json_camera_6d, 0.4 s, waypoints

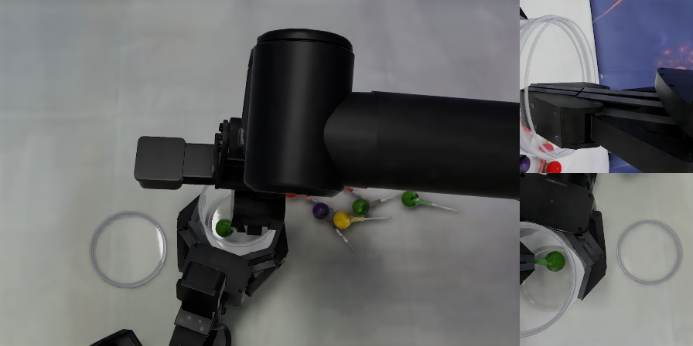R -15 56 783, -13 40 91, 3 -92 40, 2. L -20 42 834, 32 -84 44, 94 31 -9, 99. Camera 862, 0 -29 -96
{"right": {"position": [-0.015, 0.056, 0.783], "rotation": [-0.991, -0.079, -0.110, 0.028, -0.915, 0.402], "gripper": 0.002}, "left": {"position": [-0.020, 0.042, 0.834], "rotation": [0.060, -0.443, -0.895, 0.945, 0.315, -0.092], "gripper": 0.099}}

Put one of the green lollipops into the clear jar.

{"right": {"position": [-0.019, 0.060, 0.809], "rotation": [-0.996, -0.063, -0.056, 0.034, -0.906, 0.422], "gripper": 0.017}, "left": {"position": [-0.020, 0.042, 0.834], "rotation": [0.060, -0.442, -0.895, 0.945, 0.315, -0.092], "gripper": 0.079}}
